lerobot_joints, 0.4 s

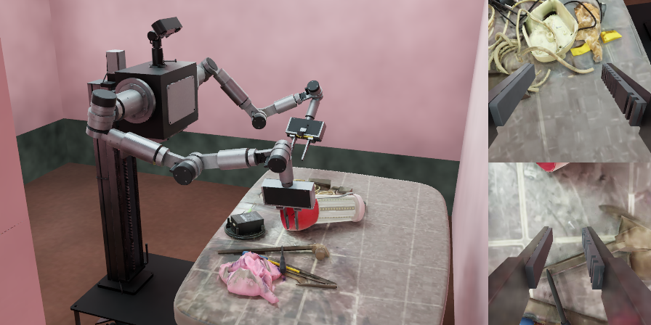R joints 163 -93 -87 -28 13 98 -87, 569 -184 81, 5 28 -96, 100 1 6, 24. L joints -129 -75 78 -73 -53 125 92, 433 388 118, -12 -67 -74, -98 17 0, 54. Camera 940 -1679 862, -32 88 -34, 94 34 0
{"right_j1.pos": 163.5, "right_j2.pos": -93.1, "right_j3.pos": -86.9, "right_j4.pos": -28.2, "right_j5.pos": 12.9, "right_j6.pos": 97.7, "right_j7.pos": -87.1, "right_grip.pos": 26, "left_j1.pos": -129.1, "left_j2.pos": -74.5, "left_j3.pos": 78.3, "left_j4.pos": -72.7, "left_j5.pos": -52.6, "left_j6.pos": 125.2, "left_j7.pos": 91.9, "left_grip.pos": 59}

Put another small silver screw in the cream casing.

{"right_j1.pos": 163.2, "right_j2.pos": -93.4, "right_j3.pos": -87.0, "right_j4.pos": -21.9, "right_j5.pos": 12.8, "right_j6.pos": 91.5, "right_j7.pos": -88.4, "right_grip.pos": 26, "left_j1.pos": -128.9, "left_j2.pos": -75.0, "left_j3.pos": 78.4, "left_j4.pos": -73.3, "left_j5.pos": -52.4, "left_j6.pos": 125.3, "left_j7.pos": 91.3, "left_grip.pos": 60}
